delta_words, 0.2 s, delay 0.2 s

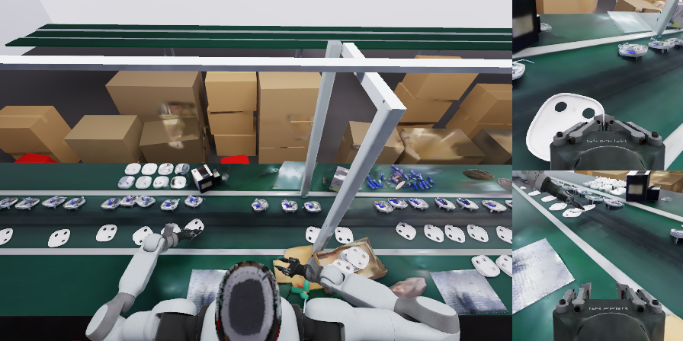R 122 1170 398, -71 57 42, 57 11 81, 40. L -323 1232 609, 58 60 56, 79 -22 -58, 3. Camera 1314, 1 75 66, 100 -1 0

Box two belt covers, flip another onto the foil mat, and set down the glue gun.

R left 29 up 8 away 8 tipnear 6 cw 1 tipleft 5 open 2 L right 22 up 26 near 25 tipnear 3 ccw 5 tipright 17 close 3
